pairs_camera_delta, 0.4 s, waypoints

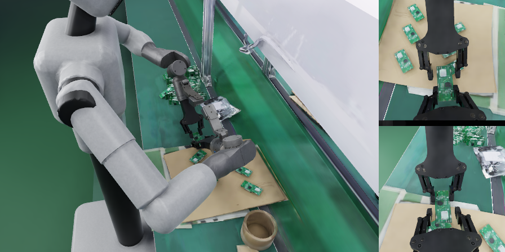R 43 54 1118, -36 -7 93, 90 -30 32, 47. L 25 31 1142, 29 95 9, -90 30 -33, 31. Camera 869, 0 -74 -67

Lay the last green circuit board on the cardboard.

R: position x=-2 y=+0 z=+1 rotation rx=-0.1 ry=-0.3 rz=+0.3 grip=-26 | L: rotation rx=+0.0 ry=-0.1 rz=+0.0 grip=-11
